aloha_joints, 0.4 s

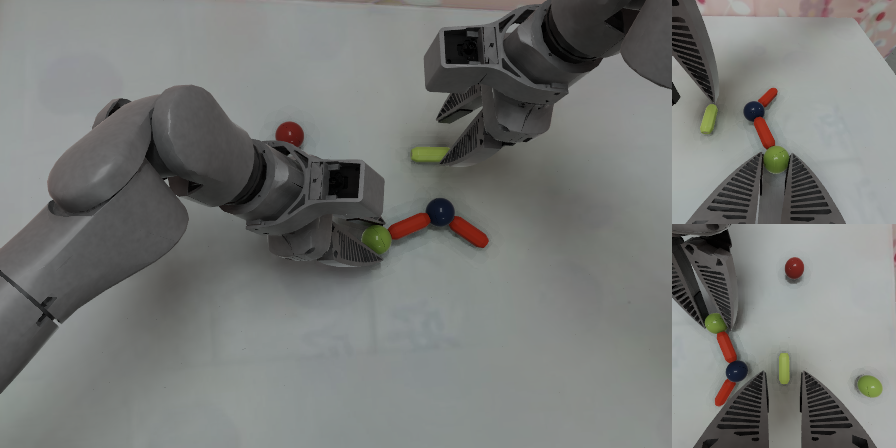R joints 28 -32 -94 -81 20 -48 60, 556 -92 68, 1 16 -99, 100 -6 0, 44. L joints 7 44 64 -92 -11 22 -62, 453 4 26, -9 -58 -81, -99 15 0, 33. Camera 285 132 799, 23 -11 -97, -8 -99 9
[0.119, 0.762, 1.112, -1.611, -0.194, 0.385, -1.087, 0.27, 0.484, -0.558, -1.644, -1.414, 0.354, -0.840, 1.050, 0.37]

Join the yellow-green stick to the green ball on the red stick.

[0.119, 0.762, 1.112, -1.611, -0.194, 0.385, -1.088, 0.00, 0.458, -0.532, -1.654, -1.367, 0.351, -0.806, 1.027, 0.32]
